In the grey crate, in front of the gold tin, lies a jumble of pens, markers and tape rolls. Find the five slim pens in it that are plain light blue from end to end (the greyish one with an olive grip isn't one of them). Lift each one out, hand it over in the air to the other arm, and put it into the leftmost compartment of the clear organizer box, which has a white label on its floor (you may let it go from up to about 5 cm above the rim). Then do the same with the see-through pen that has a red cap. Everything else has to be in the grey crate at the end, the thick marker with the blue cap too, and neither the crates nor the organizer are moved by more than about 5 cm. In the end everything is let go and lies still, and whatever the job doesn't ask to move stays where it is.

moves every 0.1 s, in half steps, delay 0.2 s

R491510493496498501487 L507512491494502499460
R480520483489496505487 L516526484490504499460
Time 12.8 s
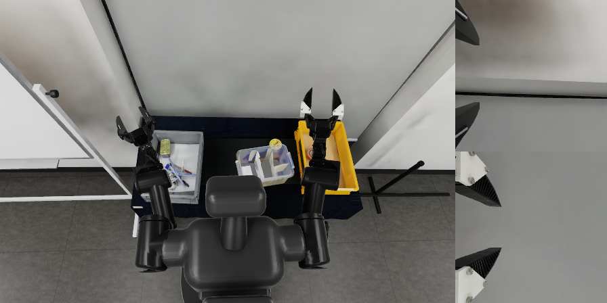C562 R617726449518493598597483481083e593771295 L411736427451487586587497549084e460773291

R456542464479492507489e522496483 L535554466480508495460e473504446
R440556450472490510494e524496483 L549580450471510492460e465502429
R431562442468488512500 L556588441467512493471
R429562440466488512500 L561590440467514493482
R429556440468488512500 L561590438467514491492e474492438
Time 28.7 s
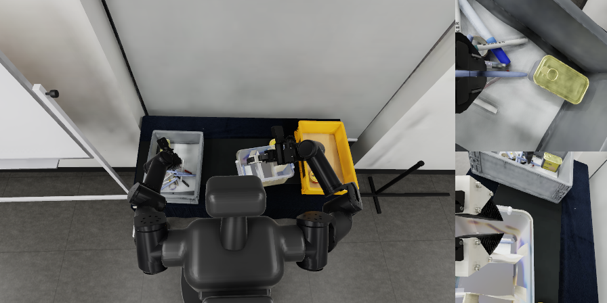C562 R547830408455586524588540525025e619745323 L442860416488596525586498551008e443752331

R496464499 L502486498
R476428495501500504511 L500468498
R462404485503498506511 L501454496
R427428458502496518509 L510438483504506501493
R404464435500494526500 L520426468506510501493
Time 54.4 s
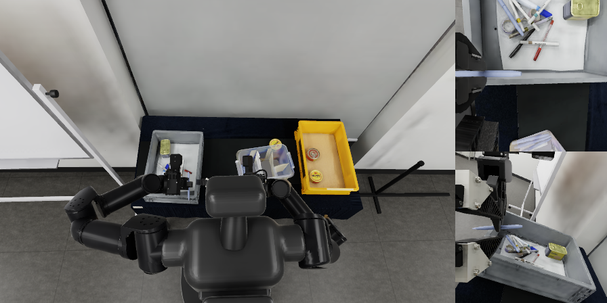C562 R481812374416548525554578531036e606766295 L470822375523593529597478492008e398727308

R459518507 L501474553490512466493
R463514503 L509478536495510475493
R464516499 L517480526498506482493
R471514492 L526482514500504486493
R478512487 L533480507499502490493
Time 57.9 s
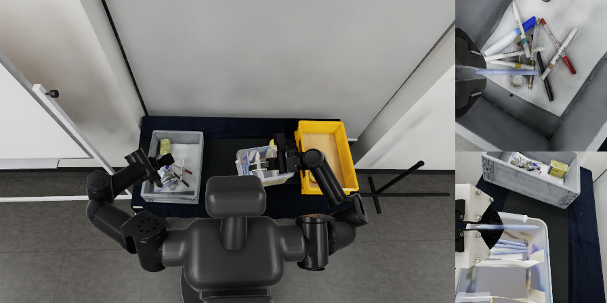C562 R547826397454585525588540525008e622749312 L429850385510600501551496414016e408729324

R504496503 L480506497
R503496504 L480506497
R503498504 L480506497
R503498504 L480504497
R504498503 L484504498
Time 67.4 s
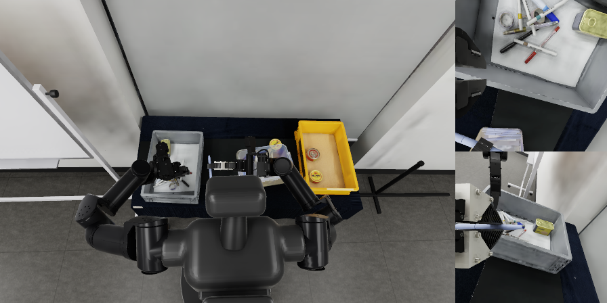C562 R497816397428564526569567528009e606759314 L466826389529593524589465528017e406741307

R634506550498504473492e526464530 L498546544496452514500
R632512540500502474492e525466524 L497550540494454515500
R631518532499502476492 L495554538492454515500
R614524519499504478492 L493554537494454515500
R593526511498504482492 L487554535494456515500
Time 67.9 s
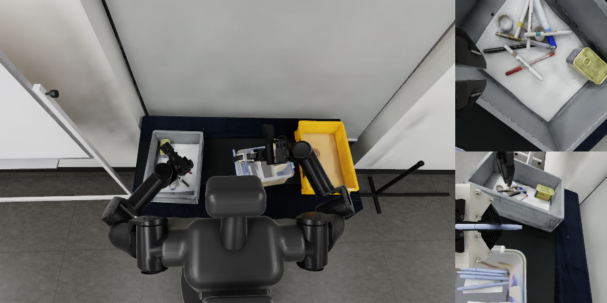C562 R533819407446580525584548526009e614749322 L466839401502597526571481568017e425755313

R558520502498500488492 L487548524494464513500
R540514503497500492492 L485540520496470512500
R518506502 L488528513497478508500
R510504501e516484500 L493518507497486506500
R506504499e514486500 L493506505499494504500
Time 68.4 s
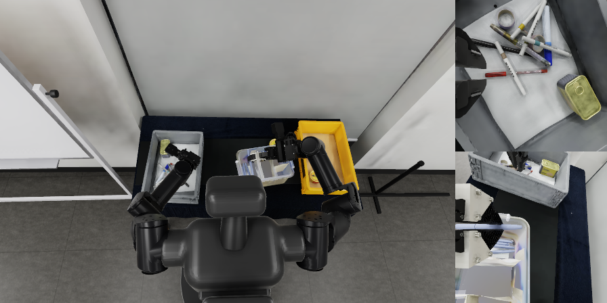C562 R546823409454585524588540525009e618745323 L464850407485597520550490586017e441759320

R506504499
hold
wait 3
R502514500 L495524505
R502524500 L492542511499498504500
R501522496 L494534503
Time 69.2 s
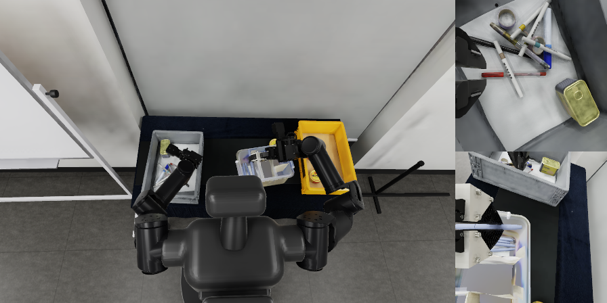C562 R547824409455586524588540525009e619744323 L463852409482597519546491588017e445759322

R499522496 L496526503499500504500
R498522498 L493528507
R499524496 L497528504
R499514496 L498516502
R499506496 L498512502
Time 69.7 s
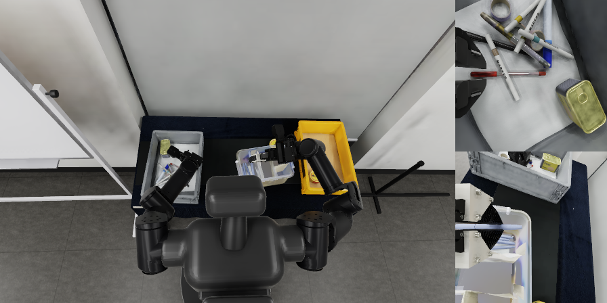C562 R547829409455586525588539525009e619744323 L461860411479596519546492589017e452758326

L500514502
L500516502
L500516502
L500508500
L500508500
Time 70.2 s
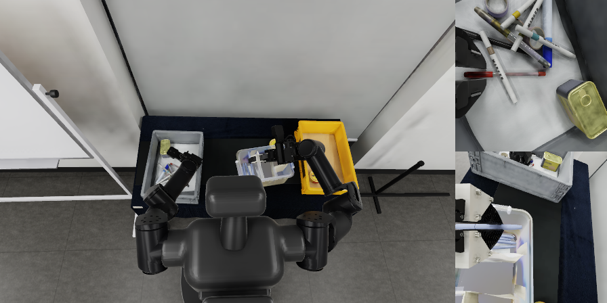C562 R547830409455586524588539525009e618745323 L460864411479596519546492589017e455757329

L500512502
L500510500
R500500500500500500518 L500504500500500502483
R500500500500500500518 L502502498500500500483
R500500500500500500515 L506500501500500500490
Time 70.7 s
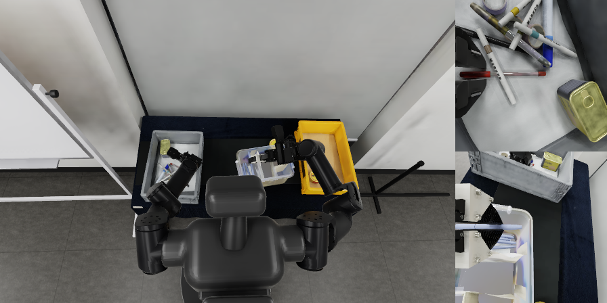C562 R547830409455586524588540525010e618745323 L459866411478596519546493589011e458755331

R500500500500500500508 L502500500500500500494e497494506
L502500500500500500494e495494505
L498500502500502502494
hold
hold
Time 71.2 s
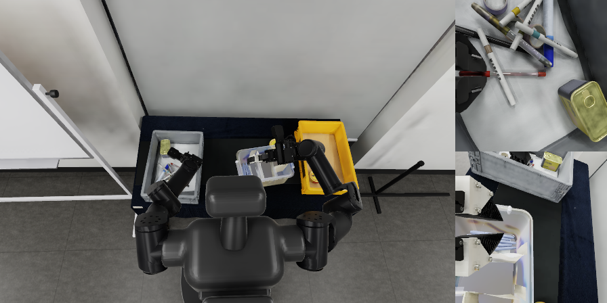C562 R547830409455586524588540525025e618745323 L460866412478596519546493588007e458755332

hold
hold
hold
hold
hold
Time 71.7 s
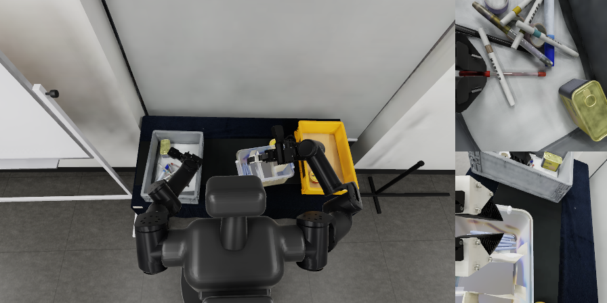C562 R547830409455586524588540525025e618745323 L460866412479596519546493589007e458754332

hold
R498490500 L502496498499500496494
R496480499 L507492495497500492494
R494454501 L517482490490500483494
R494432503 L530472486487500474494
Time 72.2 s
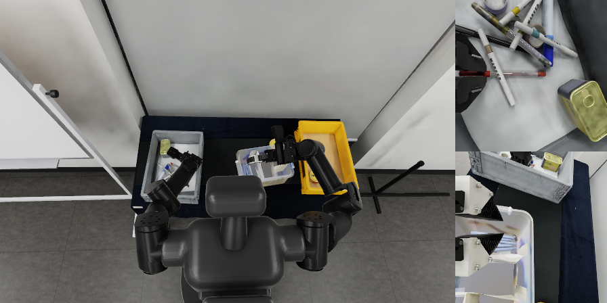C562 R547829408455586524588540524025e619744323 L460865412481596518545493589007e455754332

R476428497503500504511 L531462480484512470494
R464438485503498508511 L533460466480522467494
R450466465500496514509 L522466459483534476494
R445484458502498516505e514510470 L518470458487544480494
R442494452500498516500e513516463 L514466455486546482494
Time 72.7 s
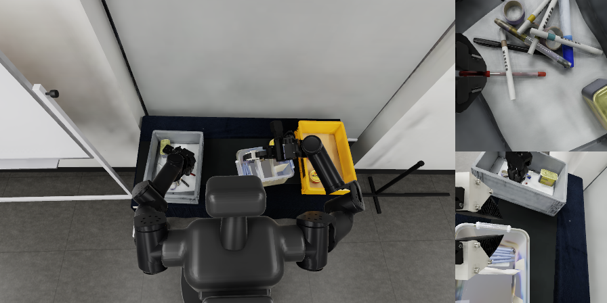C562 R540815405451584524586544526033e620744322 L467858404504600503554495584007e444753330

R439498445500494516500 L508458457488542486494
R438496449500496516500 L497436475497526496494
R440496454500496516500 L497420490504514501494
R436496451500496518500 L505426478519520507494
R438496453500496516500 L503442460530530514494
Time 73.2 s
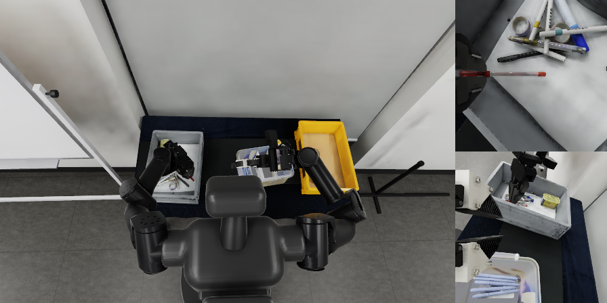C562 R523812392437574522577557529035e621749313 L468844395514599492578494563007e432749327

R438496451500496516500 L506460442534536517494
R438494453502496518500 L508468443536536517494
R438496451500496518500 L508472443534536517494
R438496449500498516500 L510474439532536516494
R438494451500498516500 L508474441532536516494
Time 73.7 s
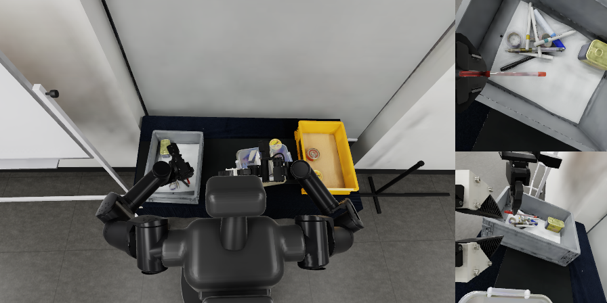C562 R508811382426564521567567531035e619754306 L466833386500598518592493539007e416749311

R438496449500496516500 L506476440532534516494
R449498459500496514500 L507480448526528514494
R456498464498496512500 L508486453519524511494
R473500478499498506500 L506490469513516506494
R482498487499500504500e486512486 L505496478508510503494
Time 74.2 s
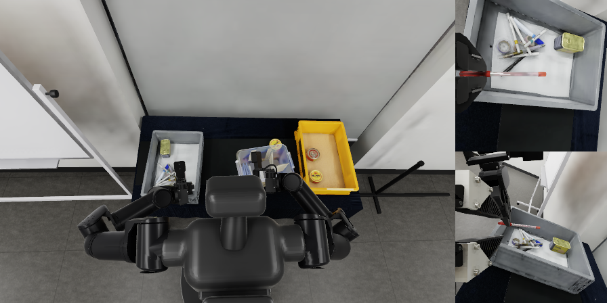C562 R493810370417552518555577533035e616759298 L465826374495587548600501508007e404743296

R491498495e489508490 L504498488
L503500492
L504500497
L504500499
L502500498
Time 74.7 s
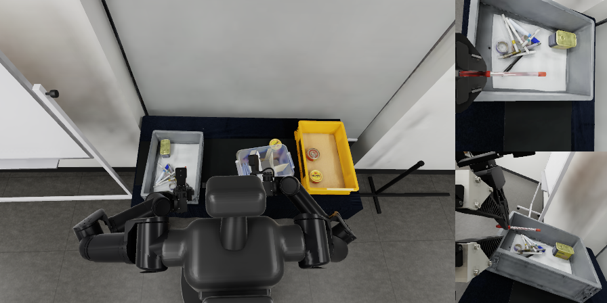C562 R491810368416551518554578532035e614761296 L465826371495586552600503504007e402741293

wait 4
R493502509 L504498503501502494494
R483502520502502502500 L505494505502504486494
R462504543504508503500 L502486512504508472494
R446506557503512504500 L504480519507512463494
R438508558503510504500 L497478522510512459494
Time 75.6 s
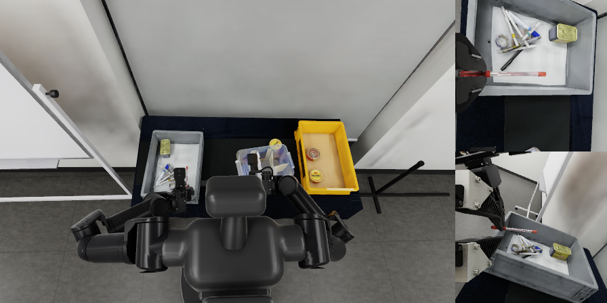C562 R487810373416550521554578532035e610763298 L469825372509585552599489499007e400737292

R438514554501508504500 L499480520508512457494
R447514537 L496484518505510462494
R457518522 L495486520505510466494
R466518514 L492492515505506478494
R470516510 L486496512503502490494
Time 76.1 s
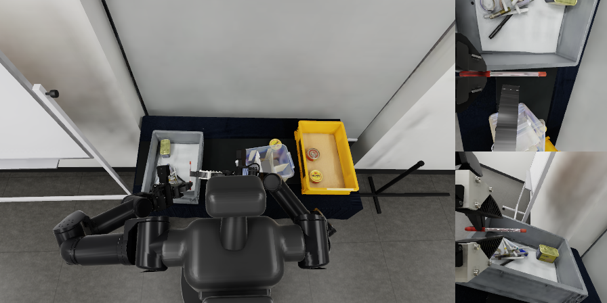C562 R473813385416547527554579530035e598767303 L473818376548570554587452485007e394727289

R479512507 L495498505
R487510506 L493500505
R494506503502502500464 L494500503
R496502501502502500464 L496500503
R497502496500500500472 L496500503
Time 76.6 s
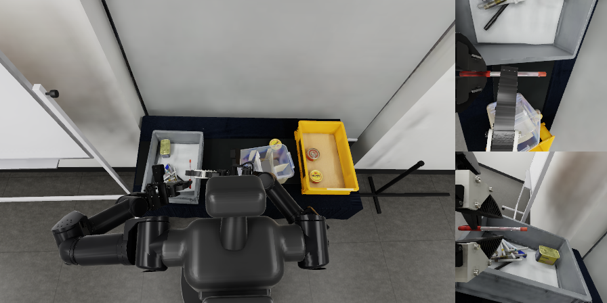C562 R469815387416547528554579530029e594768306 L472818377551567554584449483007e393726288

R498500498498498500489e505496509 L496498503
R497498496498498500493e505496509 L496500503
R497498496500498500493 L498500502
R497500496500500500493
R499500496
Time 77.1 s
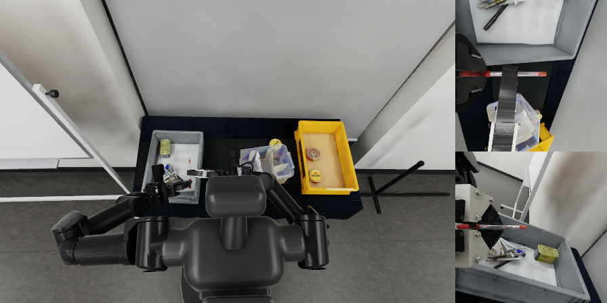C562 R469816387416547528554578530007e594768306 L471818377551567554584449483007e393726288

R499500496 L498500502500500500518
R499500496 L498500502500500500518
L496496499500500500514
R505504507 L499492494500500498506
R522504513501502496493 L496486487
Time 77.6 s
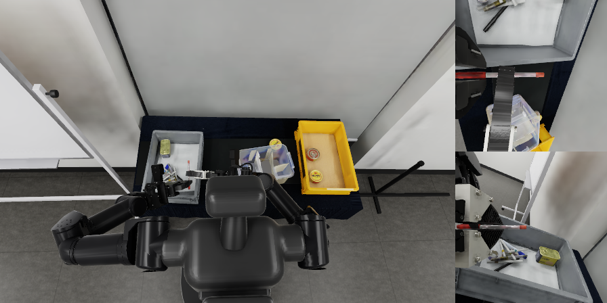C562 R468815386416547527553579530007e595767306 L470818378551567554585449484022e393725288

R540506518499500492493e524488513 L493482481
R579508531498502484493e541478522 L488480482498500502500
R609508541499502478493 L488478484
R627508547501502476493 L486480496495502507500
R630506552501502476493 L481486504492502511500
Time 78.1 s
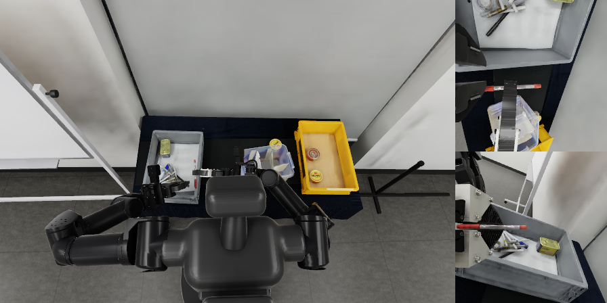C562 R478817388420554526560575529007e599765308 L467814375550568554585450484024e391720288

R632508550499502476493 L484482516494502513500
R634510550498504473493e535468527 L483488518492502515500
R635512548498504473493e529468526 L487486520492502513500
R631508548499502476493 L485486522494500513500
R634516540500502474493 L483490520494500513500
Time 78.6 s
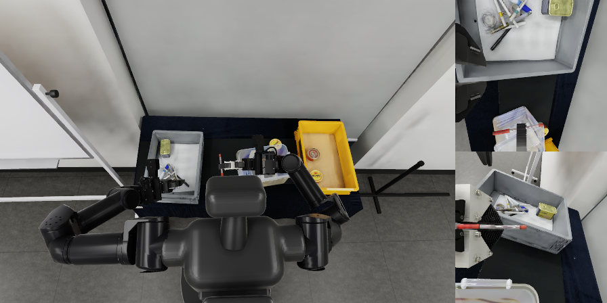C562 R511821398434571525575560527007e611756315 L461812377541577548591460487024e390716289

R631520534500504474493 L485490518492502511500
R608524519499504478493 L487490518495502509500
R589524510498502482493 L489490519497500508500
R560520504498500488493 L497496510497500506500
R538512505499502492493 L501496506
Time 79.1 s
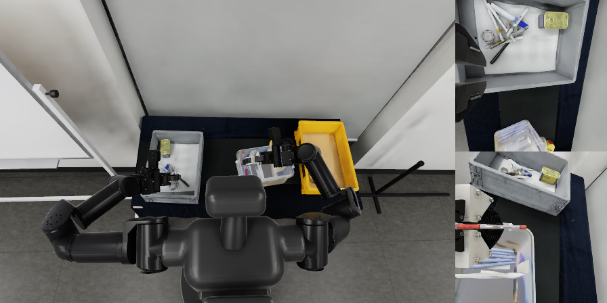C562 R543826405452584525587542525007e618748319 L455810381531585543595471489024e391718293

R516504502 L504498501
R508502501
L504500499
L504500499
L504500499
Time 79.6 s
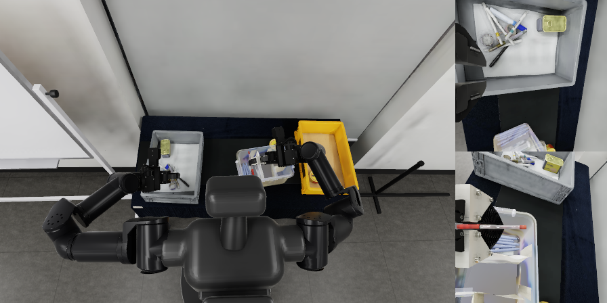C562 R548828405455586525589539525007e620746320 L455810382530585543595472489024e391719294

L504500499
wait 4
R500500500500500500521
R500502500500500500521
R500502500500500500518
R500500500500500500510
R501490492500500498540
R500480486503502496538
R498454471505504493530
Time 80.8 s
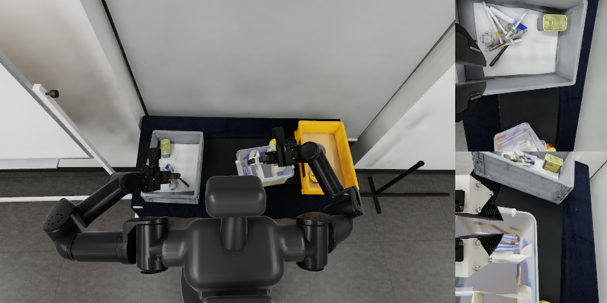C562 R548828405456586525589539524030e620746319 L455810382530585543595472489024e391719294

R500436458506506489515e528492470
R496428453506506489506e530486472
R499428449506504487500
R496440455504502488500
R497448465503502490500
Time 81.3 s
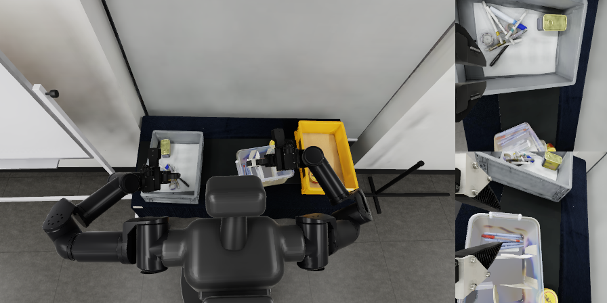C562 R549814397466589531594529520063e625745313 L455810382530585543595472489024e391719294

R497466477503502494500
R494478483503500496500
R499492490
R497498496
hold
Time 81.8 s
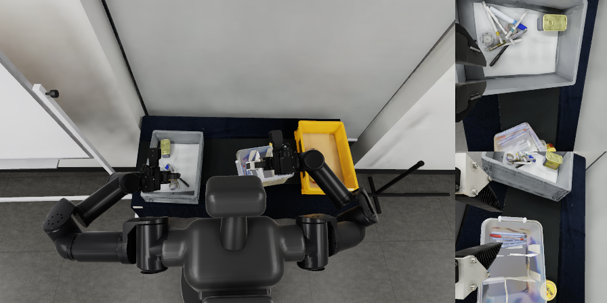C562 R549804391472590533596522519064e628743311 L455810382530585543595472489024e391719294

hold
hold
hold
hold
hold
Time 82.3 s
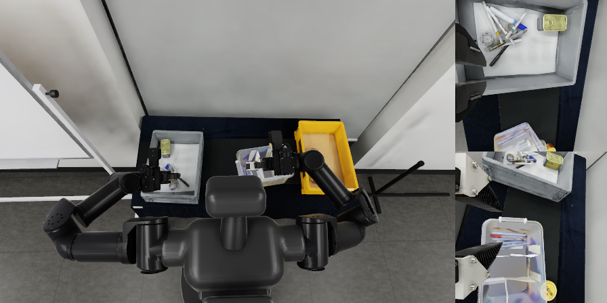C562 R549804390472590533596522519064e628743311 L455810382530585543595472489024e391719294

hold
hold
hold
hold
hold
